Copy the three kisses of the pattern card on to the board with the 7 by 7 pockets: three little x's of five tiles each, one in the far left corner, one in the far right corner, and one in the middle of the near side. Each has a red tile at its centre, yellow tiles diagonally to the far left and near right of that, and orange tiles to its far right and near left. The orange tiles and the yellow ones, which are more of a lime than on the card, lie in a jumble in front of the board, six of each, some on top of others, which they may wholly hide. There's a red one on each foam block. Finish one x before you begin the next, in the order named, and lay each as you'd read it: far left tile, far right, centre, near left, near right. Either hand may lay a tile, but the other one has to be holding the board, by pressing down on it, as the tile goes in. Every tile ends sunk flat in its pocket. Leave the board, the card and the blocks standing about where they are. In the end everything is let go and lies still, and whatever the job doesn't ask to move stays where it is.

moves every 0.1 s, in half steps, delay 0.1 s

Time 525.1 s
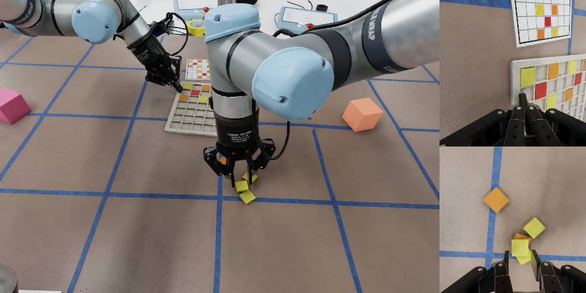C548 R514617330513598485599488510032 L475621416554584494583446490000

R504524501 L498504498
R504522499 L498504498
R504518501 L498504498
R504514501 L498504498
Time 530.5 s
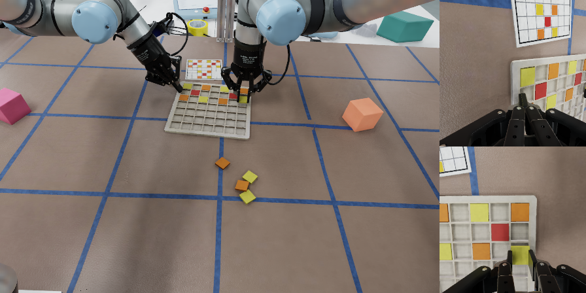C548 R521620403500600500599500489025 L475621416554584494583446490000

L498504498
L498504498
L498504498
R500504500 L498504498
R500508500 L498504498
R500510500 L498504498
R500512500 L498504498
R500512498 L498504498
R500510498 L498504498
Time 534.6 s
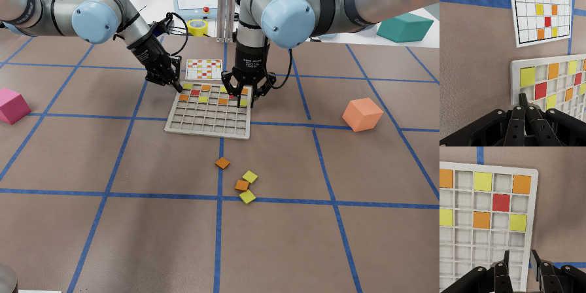C548 R521616390500600499600500500032 L475621416554584494583446490000

R498494293502448500500 L498504498
R497496289502446500500 L498504498
R497498287500446500500 L498504498
R497498285500446500500 L498504498
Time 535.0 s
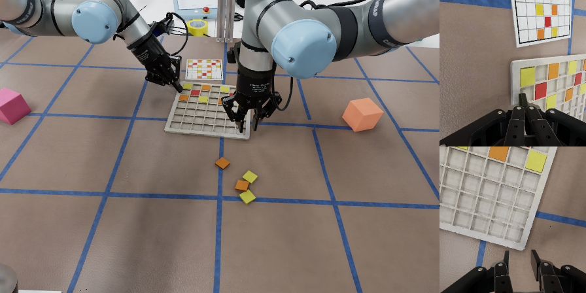C548 R520616366500600500598500521032 L475621416554584494583446490000

R499498289500446500500 L498504498
R500498293500448500500 L498504498
R500498318502454500500 L498504498
R499498342502460500500 L498504498
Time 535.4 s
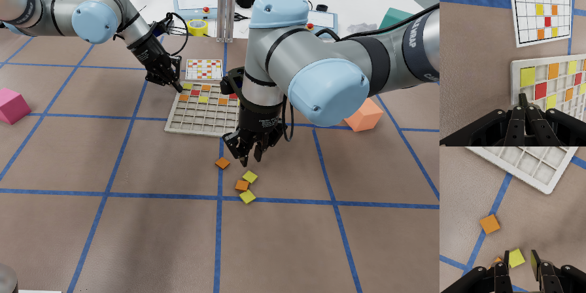C548 R520615338500600499590500544032 L475621416554584494583446490000

R500500385502470500500 L498504498
R501500420502480500500 L498504498
R500500453500488500500 L498504498
R499500475500494500500 L498504498
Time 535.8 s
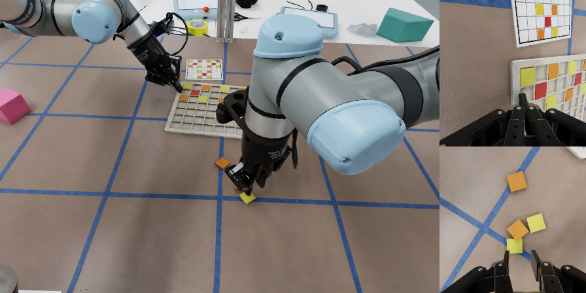C548 R520616325500600500584500554032 L475621416554584494583446490000

R499500487 L498504498
R499500494 L498504498
L498504498
L498504498
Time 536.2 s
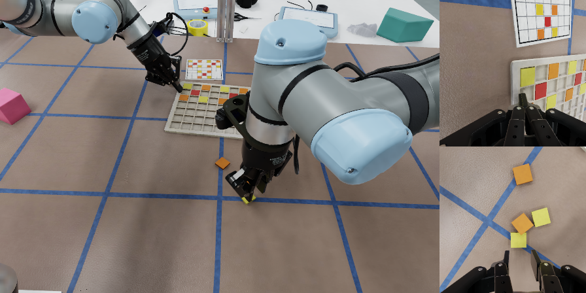C548 R520616323500600500583500555032 L475621416554584494583446490000

L498504498
L498504498
L498504498
L498504498
R500498502 L498504498
R499500504500504500500 L498504498
R498500508500520500500 L498504498
R499500514500536500500 L498504498
R497500524500562500500 L498504498
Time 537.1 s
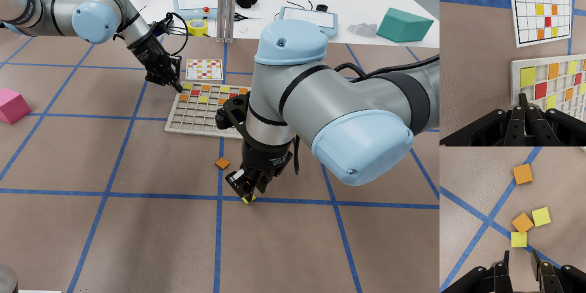C548 R520616323500600500585500553032 L475621416554584494583446490000

R496500530500582500500 L498504498
R496500536500598500500 L498504498
R495500540500610500500 L498504498
R495500542500616500500 L498504498
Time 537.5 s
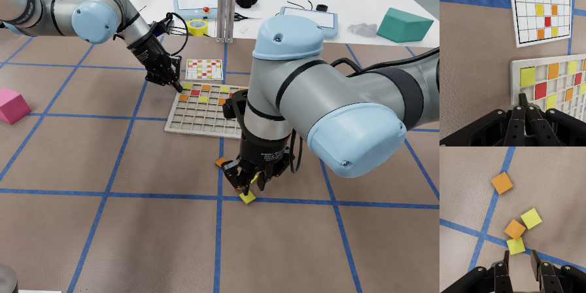C548 R519615326500600500597500526032 L475621416554584494583446490000

R495502544500620500500 L498506498
R495502542500618500500 L498506498
R495502542500618500500 L498506498
R496502538500604500500 L498504498
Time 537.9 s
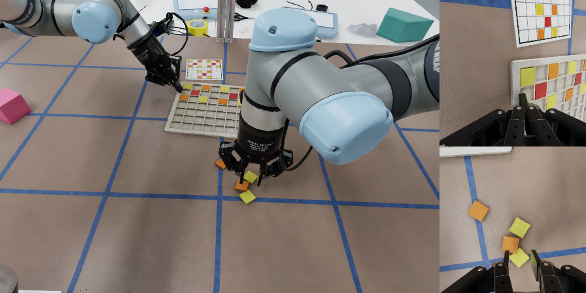C548 R519615331500600500596500472032 L475621416554584494583446490000

R497502534498592500500 L498506498
R496502526498568500500 L498506498
R498502518498548500500 L498506498
R499502512500528500500 L498506498
